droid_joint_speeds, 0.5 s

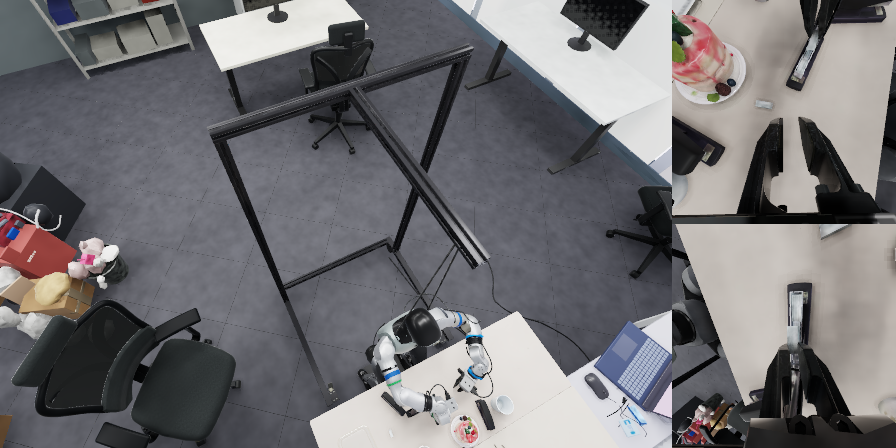R joints -92 -24 80 29 28 60 75, 287 -27 62, -25 16 -96, 95 -14 -27, 9. L joints -38 58 -25 -12 -23 45 -59, 286 112 70, 19 -62 -76, -95 -31 1, 20. Camera 138 -433 1800, -44 23 -87, 47 88 0

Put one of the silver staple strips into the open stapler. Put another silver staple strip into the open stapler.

[-0.01, -0.01, 0.00, -0.01, 0.00, 0.01, 0.00, 1.00, -0.02, 0.00, -0.02, -0.01, 0.00, 0.02, 0.01, 0.76]
